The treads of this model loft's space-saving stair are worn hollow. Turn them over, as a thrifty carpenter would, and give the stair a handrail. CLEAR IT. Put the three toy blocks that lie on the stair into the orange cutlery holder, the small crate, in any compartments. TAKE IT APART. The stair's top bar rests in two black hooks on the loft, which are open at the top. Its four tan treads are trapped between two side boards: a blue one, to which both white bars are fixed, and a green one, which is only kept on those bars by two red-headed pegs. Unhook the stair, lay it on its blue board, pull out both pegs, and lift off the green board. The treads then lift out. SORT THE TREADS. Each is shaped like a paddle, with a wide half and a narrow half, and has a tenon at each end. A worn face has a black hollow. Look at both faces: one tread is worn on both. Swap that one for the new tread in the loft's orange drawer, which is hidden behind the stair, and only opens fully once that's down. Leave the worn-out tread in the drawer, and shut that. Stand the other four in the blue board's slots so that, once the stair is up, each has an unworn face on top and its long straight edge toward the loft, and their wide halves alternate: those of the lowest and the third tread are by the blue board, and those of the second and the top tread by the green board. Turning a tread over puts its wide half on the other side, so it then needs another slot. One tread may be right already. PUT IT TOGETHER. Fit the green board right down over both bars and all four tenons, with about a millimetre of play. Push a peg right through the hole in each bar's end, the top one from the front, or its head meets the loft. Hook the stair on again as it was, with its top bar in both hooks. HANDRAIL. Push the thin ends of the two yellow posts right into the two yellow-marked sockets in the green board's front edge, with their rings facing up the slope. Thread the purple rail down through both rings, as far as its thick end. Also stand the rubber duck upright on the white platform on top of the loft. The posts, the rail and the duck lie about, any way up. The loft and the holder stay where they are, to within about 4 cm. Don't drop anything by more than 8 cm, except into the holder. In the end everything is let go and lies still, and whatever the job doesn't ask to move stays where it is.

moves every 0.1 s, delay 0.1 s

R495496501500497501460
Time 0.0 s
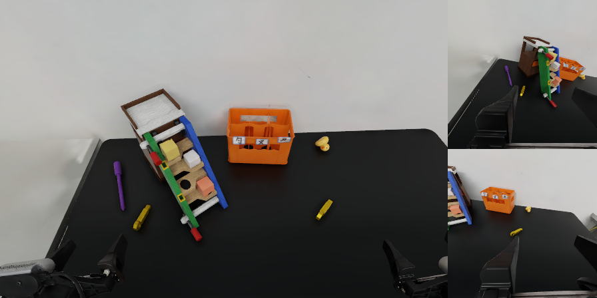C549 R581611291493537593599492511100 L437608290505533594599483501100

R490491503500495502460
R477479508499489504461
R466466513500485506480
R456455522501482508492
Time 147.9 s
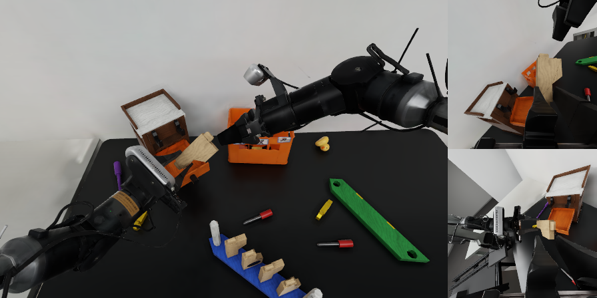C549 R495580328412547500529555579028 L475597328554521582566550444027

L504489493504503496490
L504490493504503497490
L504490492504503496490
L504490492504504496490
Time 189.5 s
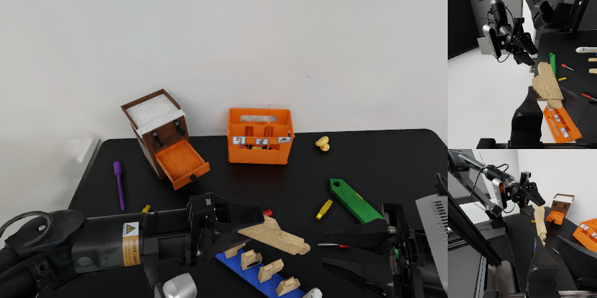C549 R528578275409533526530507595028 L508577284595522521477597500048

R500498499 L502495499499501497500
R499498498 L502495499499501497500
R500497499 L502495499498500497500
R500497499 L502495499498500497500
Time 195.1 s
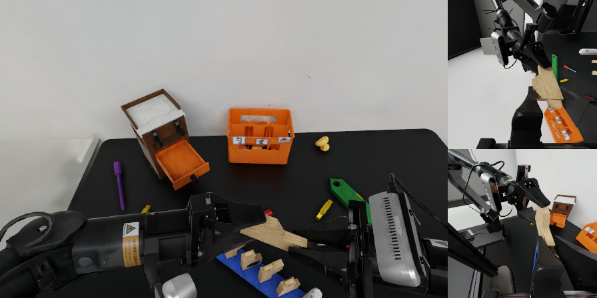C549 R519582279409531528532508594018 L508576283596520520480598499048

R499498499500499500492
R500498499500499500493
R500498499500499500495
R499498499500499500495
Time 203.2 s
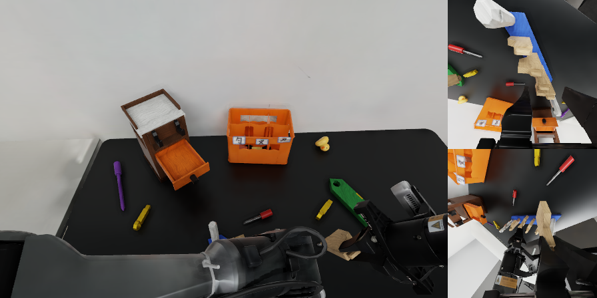C549 R548608285451585518554546430013 L511626288490594532407502464063

R508501503497505498500 L492504501500501503500
R506499503498503498500 L492503501500501504500
R504498502 L492503501500501504500
R503498502 L492503501500502503500
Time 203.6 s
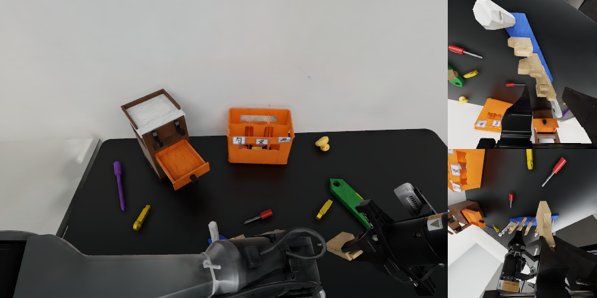C549 R549609285453587517551543426013 L511626288490594532407502464063

R503498502 L493503501500502503500
R503497502 L493503501500502503500
R503498502 L493503501500501503500
R503497502 L493502501500501503500
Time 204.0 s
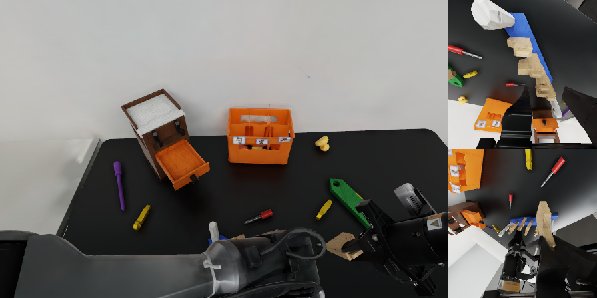C549 R549609285453587517551542425013 L511626288490594532407502464063

R503497502 L493502501500501503500
R503498502 L493503502500502503500
R503498503 L493502502500502503500
R503498503 L493502502500502503500
R503498502 L492502502500501504500
R503497502 L492502502500501504500
R503497502 L493502502501501503500
R503497502 L493503502501502503495
R503497503 L492504502500502503495
R503497503 L490506502500502504490
R503498502 L489507502501502505490
R503499501 L489508502501501504491
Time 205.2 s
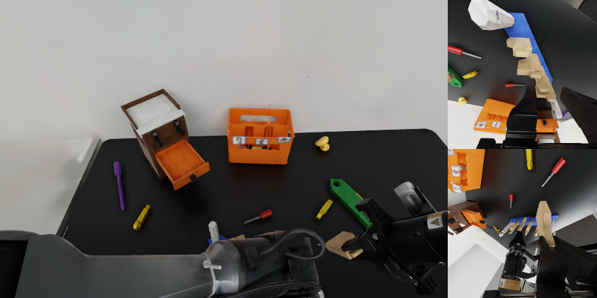C549 R549608285453587517551542425013 L511627288490594531407502465053

R502499501 L489507502501502504495
R502499502 L490505503501502504500
R503499502 L491504503501501504500
R502499502 L492503503501501504500
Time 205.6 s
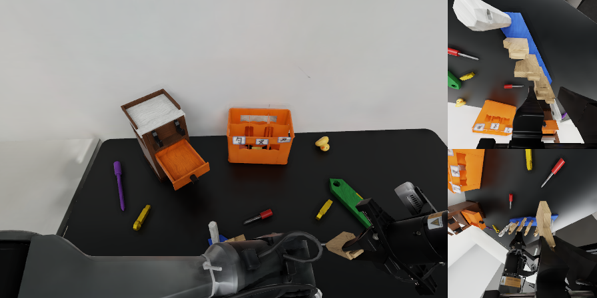C549 R549609285453587517551542425013 L510628288489594531406501465046

R502499502 L492503503501501504500
R502499501 L492502504501502503500
R502499501 L493502504501502503500
R502499502 L493502504501502503500
R502499502 L492502503501501504500
R502499501 L492502503501501504500
R502499501 L492502503501502503500
R502499502 L493501503501502503500
R502499502 L493501504501502503500
R502499501 L492501503501502503500
R502499501 L492503504501502503500
R502499502 L492505505501501503500
R502499502 L492509507501501503500
R502499501 L491512509502502504500
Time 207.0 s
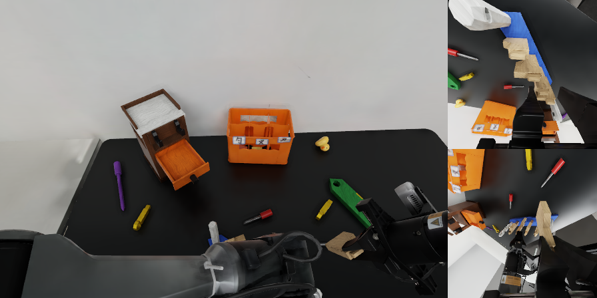C549 R549609285453587517551542425013 L510629288490595531406501465046

R502499501 L490515509502502504500
R502499502 L490514508501501504500
R502499502 L491512507501501503500
R502499502 L491511506501501503500
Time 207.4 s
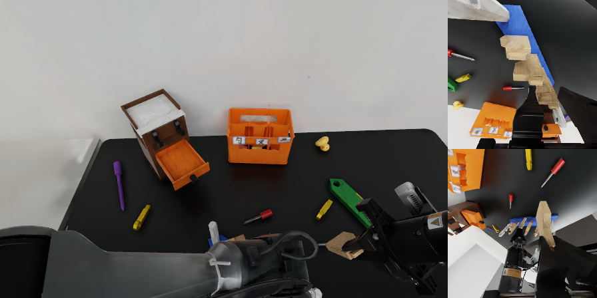C549 R549609285453587517551542425013 L509633289489594531406501465046

R502499502 L491511506501501503500
R502499501 L491510506501501503500
R502499502 L491508505501501504500
R502499502 L491507505501501504500
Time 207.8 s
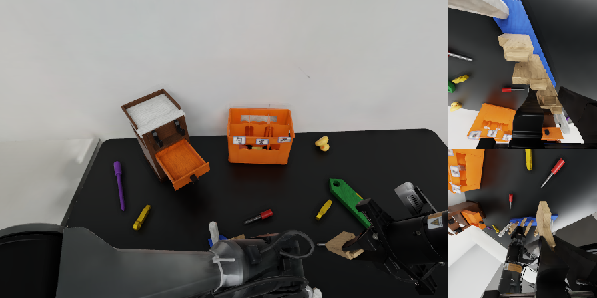C549 R549609285453587517551542425013 L509635290489594531406501465046

R502499502 L491505504501501504500
R502499501 L492504504501501503500
R502499502 L492503504501502503500
R502499501 L491503503501502503500
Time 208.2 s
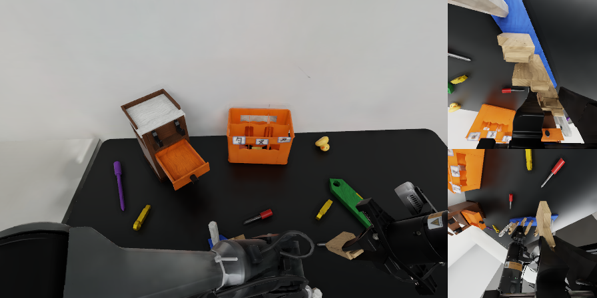C549 R549609285453587517551542425013 L509636291489594531406501465046

R502499501 L491502503501502504500
R502499501 L491502503501501504500
R502499501 L491502503501501503500
R502499501 L492502503501502503500
R502499501 L492502503501502503500
R501499501 L492501503501501503500
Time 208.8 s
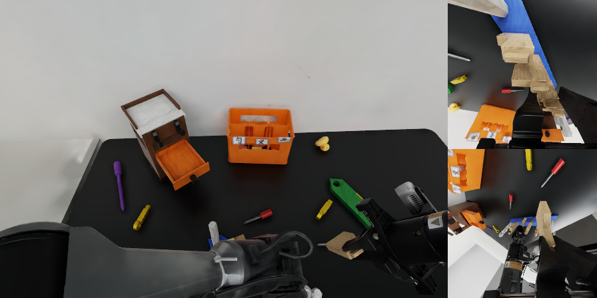C549 R550609285454587517551542425013 L509636291489594531406501465046

L492501503501501503500
L492501503501501504500
L492501503501502503500
L492501503501502503500
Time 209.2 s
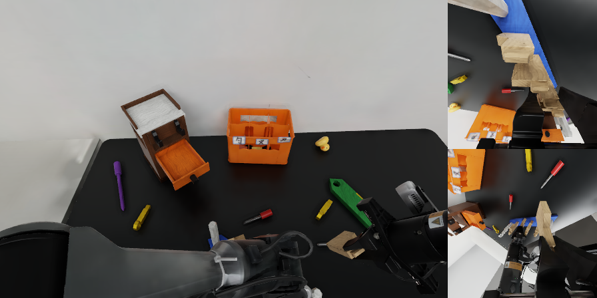C549 R550608285454587517552542425013 L509636291489594532406501465046

L493501503501502503495
L492501503501502504495
L492501503501502504490
L492501503501502503490
L493501503501502503490
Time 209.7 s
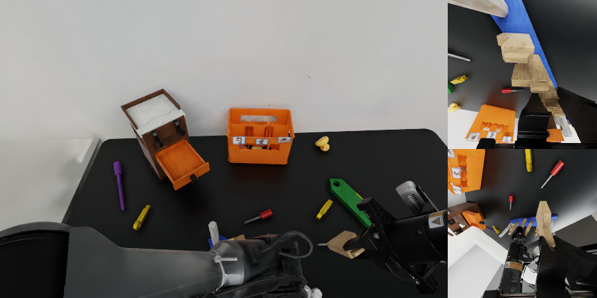C549 R550608285454587517551542425013 L509636291489594532406501465036

L493501503501502503490
L492501503501502503490
L492501503501502503490
L492501503501502503495
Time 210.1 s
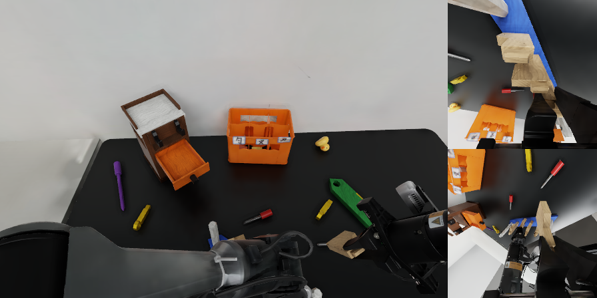C549 R550608285454587517551542425013 L509636291489594532406501465028

L492501503501501503495
R495501503498501501500 L492499503501502504495
R491501506495502501500 L492498503501501503505
R479505513489504502500 L493492503501501503500
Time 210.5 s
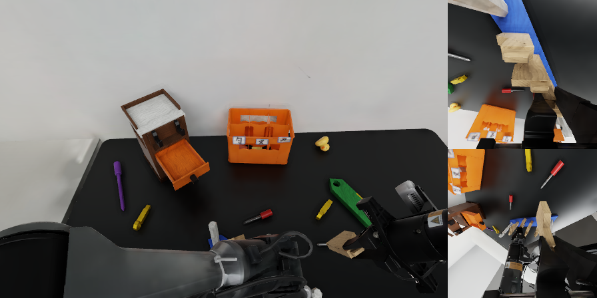C549 R549609286454587516551541424013 L509636291489594532406501465028

R469508518485506504500 L493487503501501503500
R474507515488505503500 L493487503501501503500
R472509515488507503500 L488485500
R468512514487507503500 L483483498
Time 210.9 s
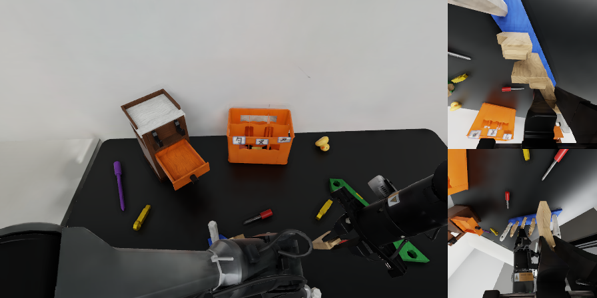C549 R542612290454589504548528417013 L508634291489594532406501465028

R468513514487507503500 L482484497
R466517512486508502500 L473487494
R464519511486508501500 L466488491499500503500
R465520509486508500500 L463489490
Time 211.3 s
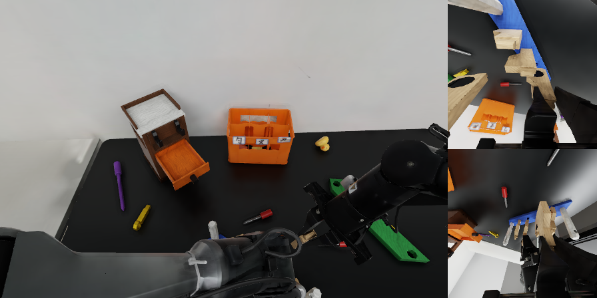C549 R533617293454588492543515411013 L504630290490594533406502466028

R463519505488507500500 L467481491497496499500
R460518500490507500500 L471473492496493497500
R465513498493505500500 L477474493496493497500
R467509495496504501500 L480470492495493495500
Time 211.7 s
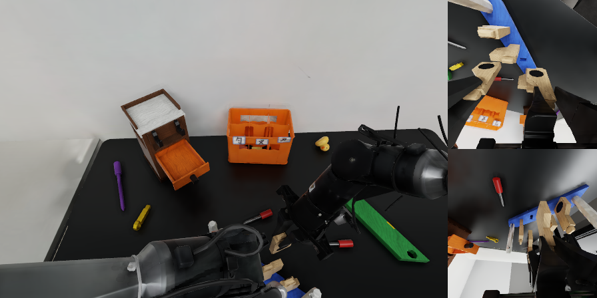C549 R521624295455588484538502408013 L496623287492595531408505461028

R467506492498503501500 L482466492494492493500
R470504491499503501500 L484467493494492492500
R475507493499503501500 L484465493495492489500
R479511495500503502500 L483464493497492485500
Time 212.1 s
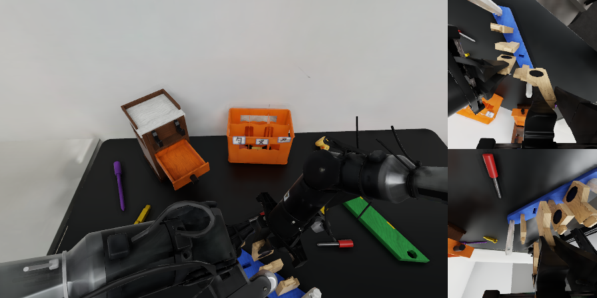C549 R512627292456588482537500407013 L491613286499597525413512452028

R486509498 L486473494498495489500
R492507499 L485478493499495489500
R496506499 L483483493499496489500
R498507499 L483484493500496489500
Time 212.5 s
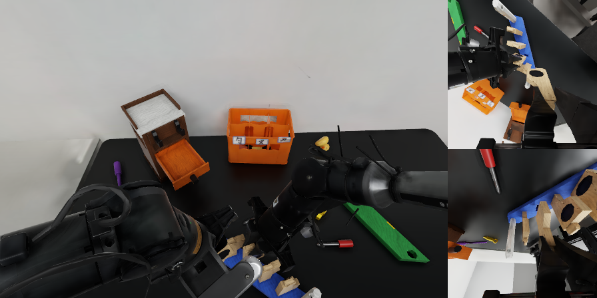C549 R508629292454587484535501406013 L488603284513596525420525445028

R500506497 L485486493501496490500
R500504497 L489488495501497491500
R501503496 L492490496501497491500
R501503496 L493491497501498492500
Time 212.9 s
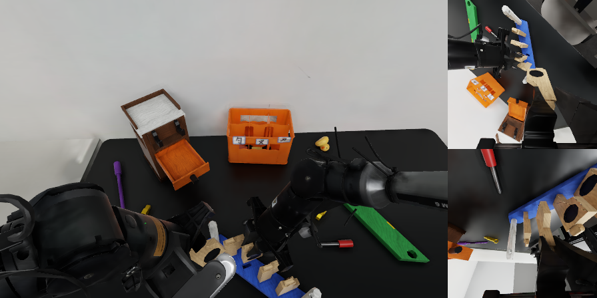C549 R507630292454587484535501406013 L483598283522594527426534442028

R501503497 L494493497501499494500
R501503496 L496495497501500496500
R501503496 L496495497501499496500
R501503497 L495494497501499495500
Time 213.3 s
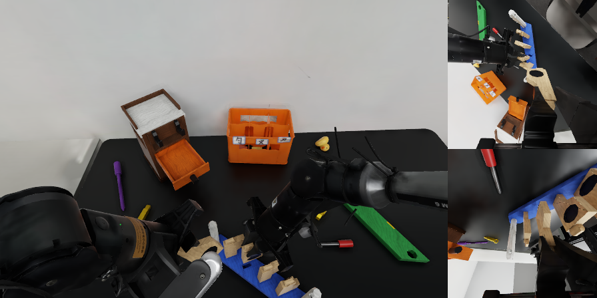C549 R507630292454587484535501406013 L482596282528592528430539441028

R501503497 L495495497501499495500
R501503496 L497497498501500497500
R501503497 L499499499
R501503497
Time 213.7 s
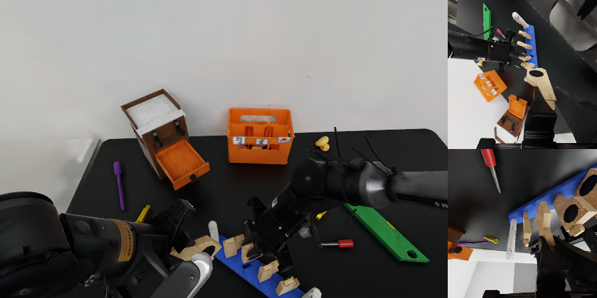C549 R507630292454587484535501406013 L481594281531590530433543440028

R501503497
R501503497
R501503497
R501502497
R500501498
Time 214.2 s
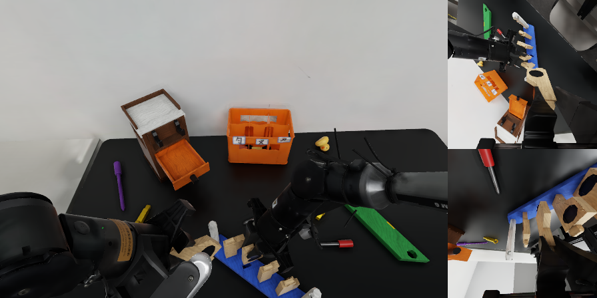C549 R507630292454587483535501406013 L481594281531590530432543440028

hold
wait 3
R500501499
R500502499
R499503498
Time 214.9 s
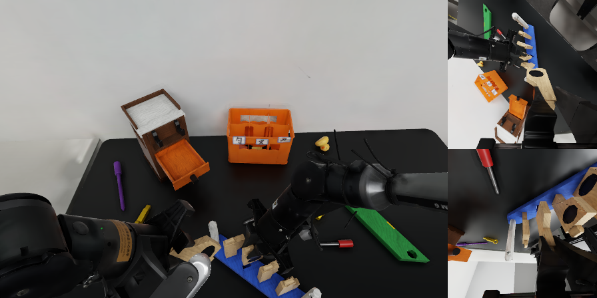C549 R507631291454587484534501406013 L481594281532590530432543440028

R499504498
R499504498
R499503499499500500500
R499502499
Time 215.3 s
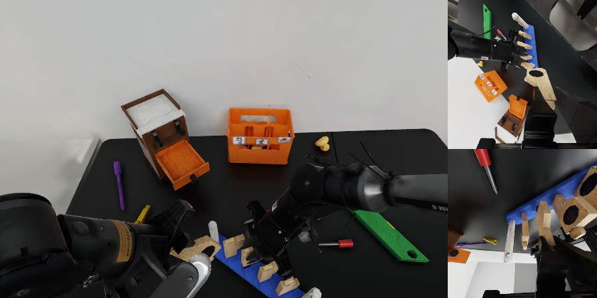C549 R507632291453587484534500406013 L481594281532590530432543440028

hold
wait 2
R500501500
hold
R500503500
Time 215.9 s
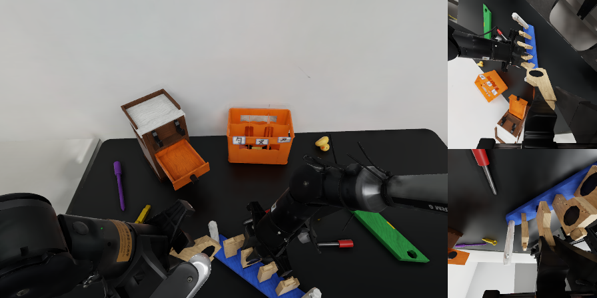C549 R507632291454587483534500406013 L481594281532590530432543440028

R499504500500499501500
R500505500
R500506500
R501506500
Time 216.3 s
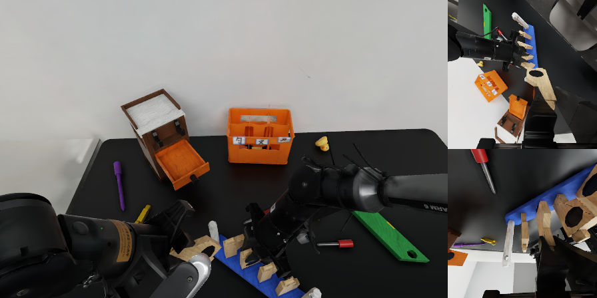C549 R506633290453586482535500406013 L481594281532590530432543440028

R501505500
R501504501
R501503501
R501503501
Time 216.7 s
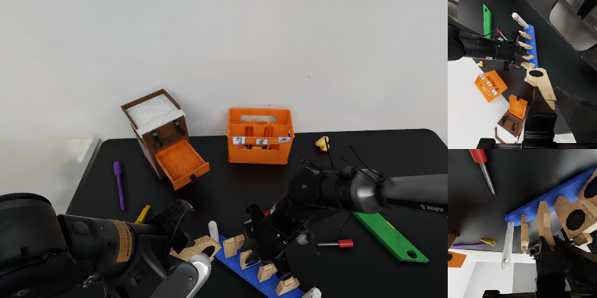C549 R506635290453586483536500407013 L481594281532590530432543440028

R501502500
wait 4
R501502500
R501503500
R501505500
R501507499500501499500
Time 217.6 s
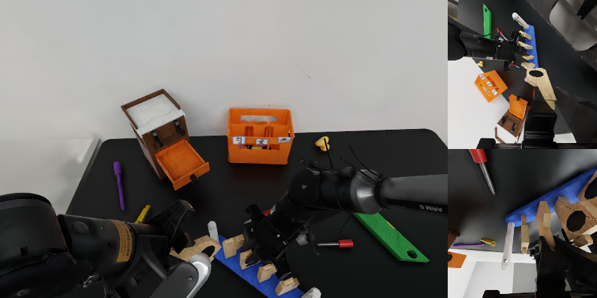C549 R506635290453586483535501406013 L481594281532590530432543440028

R501507499
R501504499
R501502500
R501502500
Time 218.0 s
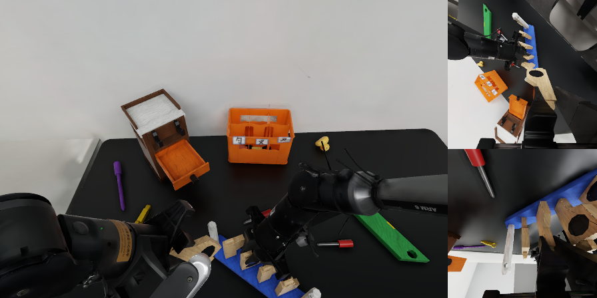C549 R506637290453586483534500406013 L481594281532590530432543440028

R501502500
R501502499
R501502500
hold
R501502499
R501502499
R501502499
R501502499
R501502499
R501501499
R501501499
R501501499500500499516
R501501499500500499516
R501501500500500499510
hold
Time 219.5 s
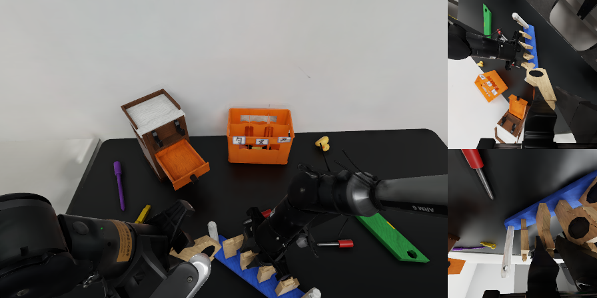C549 R507638290453587483534500406028 L481594281532590530432543440028

R499497501
R499497501
R502492502 L504499500498500498500
R504488503 L508499500497500496500
R511480506502499500500 L520497501493500492500
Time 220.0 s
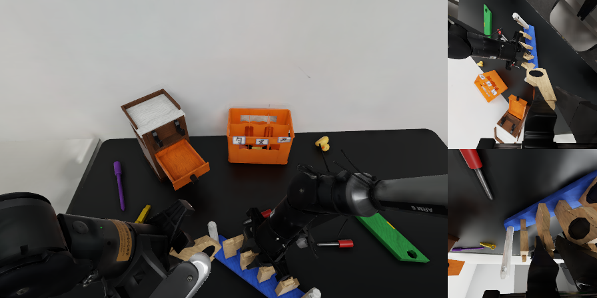C549 R507638290454587483534500406028 L481594281532590529433544440028

R517473509503498500500 L530495503491500489500
R525475516509497497500 L539490508489499485500
R529481521514496495500 L543488512488498483500
R532487526519495493500 L543484517489496481500
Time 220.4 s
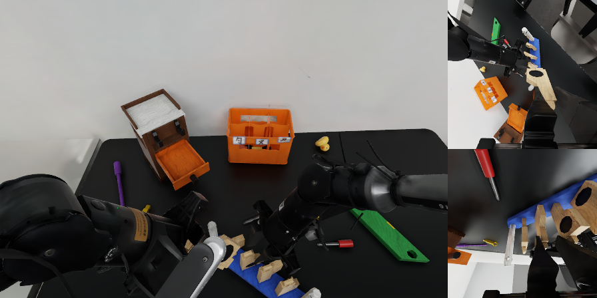C549 R512632293455588486536504407028 L489593282543588520439544434028

R534491528522494492500 L542483521490496480500
R524493523517496495500 L529487516494497486500
R522491525518496495500 L525487518495497487500
R524489527519495495500 L525486522495495487500
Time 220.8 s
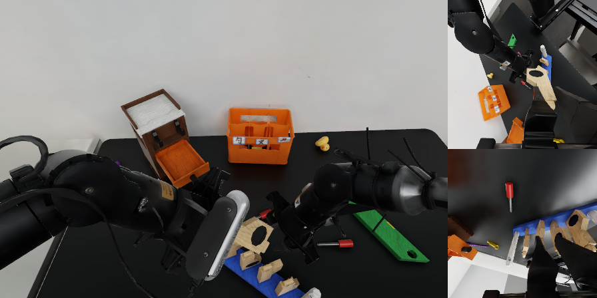C549 R521631298462593499543517412028 L501589287558580513451547427028

R527485531523494494500 L523487522495495488500
R529484532525493493500 L519488518496496490500
R527481532525492493500 L511492510498498494500
R526479531525491493500 L506495505500500497500
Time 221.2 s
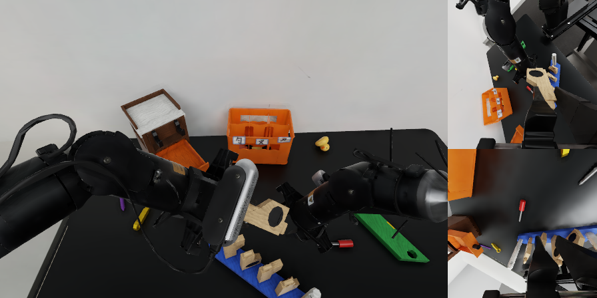C549 R528629306468593517552532421028 L507586293566574513461548422028

R523476530525491494500 L504497503
R522474529525490494500 L503498503
R519472527525490494500 L503498503
R518471526525489494500 L503498503
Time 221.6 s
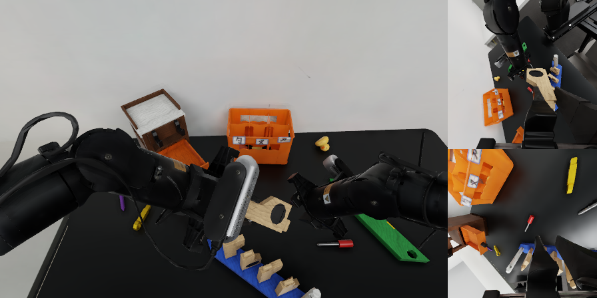C549 R536624314471589535562545436028 L507586293567573513461549422028

R515470523525488494500 L503498502
R513469521525488495500 L502498502
R510467518524487495500 L502498502
R508466515524486495500 L503498502
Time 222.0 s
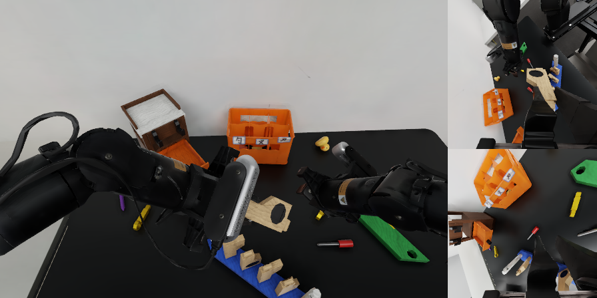C549 R540617319471580552573554457028 L507586293567573513461549422028

R506466512523485495500 L503498502
R504467509523484494500 L503498502
R503467506523484493500 L503498502
R502467505523484493500 L503498502
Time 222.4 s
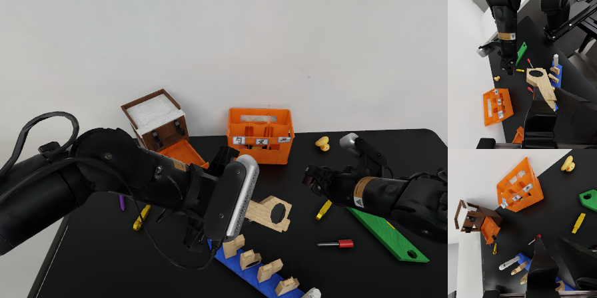C549 R542610322466570563581556481028 L507586294567573513461549422028

R502467503523485493500 L502499501
R501467502524485493500
R501467500524486492500
R501467499524486491500
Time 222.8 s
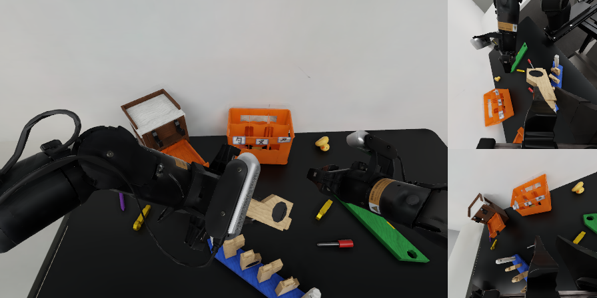C549 R543603322459558570585551507028 L508586294567573513461549422028

R501467497525488491500
R501467497525489491500
R502467495525490491500
R502467495525490491500
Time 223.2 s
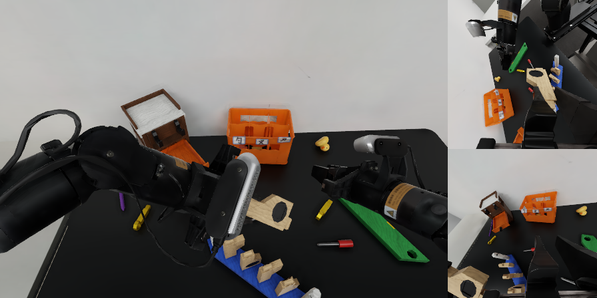C549 R543596320453546575587538531028 L508586294568573513461549422028

R501468492525490491500
R499469490524489491500
R497471487524488490500
R495472484524487490500
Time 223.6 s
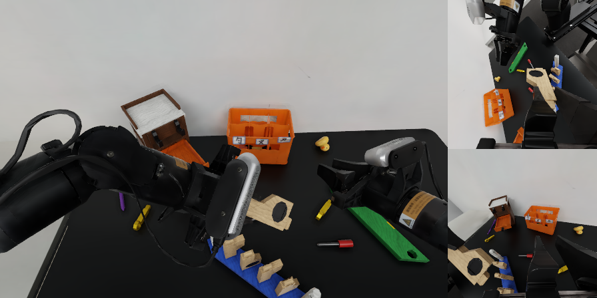C549 R543589317448534578585521548028 L508586294568573513461549422028

R493475480523486490500
R491478478522485490500
R490482475521484489500
R489485472520484489500
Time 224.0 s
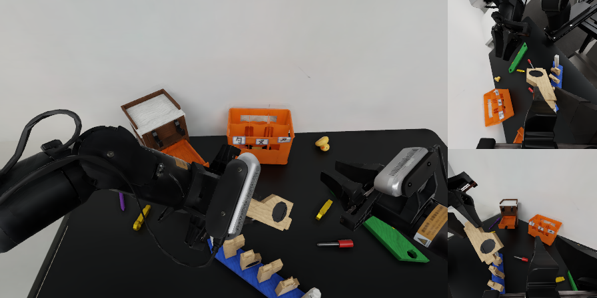C549 R541585311439523576578498563028 L508586294568573513461549422028

R488488469519484490500
R487491468519484490500
R488496467518483489500
R488499465518483488500
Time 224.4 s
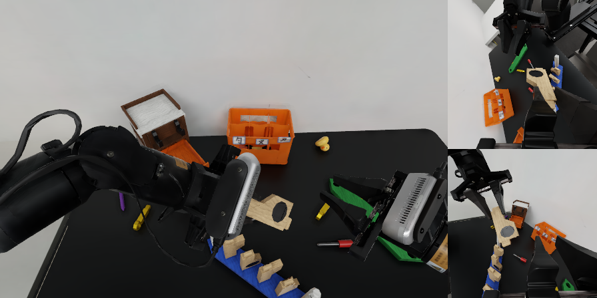C549 R537584301429518568564478573028 L508586294568573513461549422028

R491498475513488491500
R492500478511489493500
R492499480510490494500
R491501479509489493500
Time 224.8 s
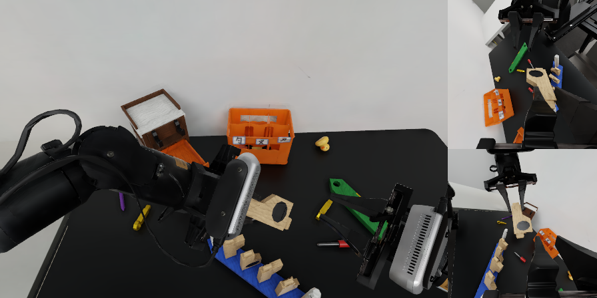C549 R535585293422517560551462577028 L508586294568573513461549422028

R494499485507493495500
R492498491506494497500
R491498496505496498500
R491499499505497498500
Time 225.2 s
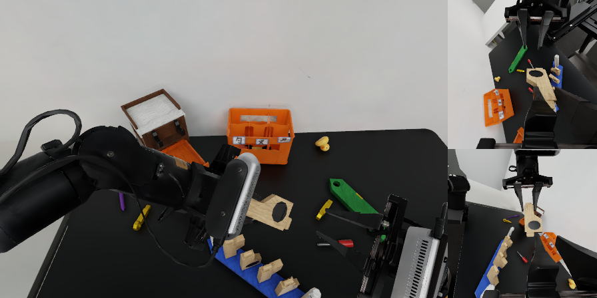C549 R532587288417518553541454579028 L508586294568573513461549422028

R492499502503499499500
R495499503
R495498504
R495498506
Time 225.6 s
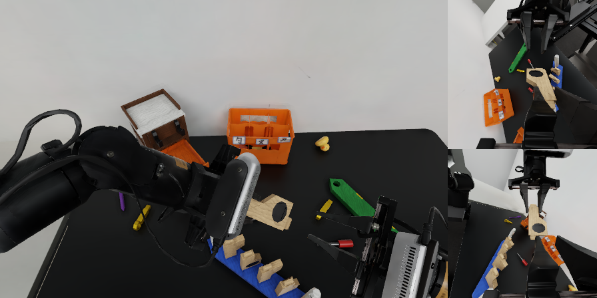C549 R529587287416518551538451579028 L508586294568573513461549422028

R494498507
R496497506
R498494504
R499493503
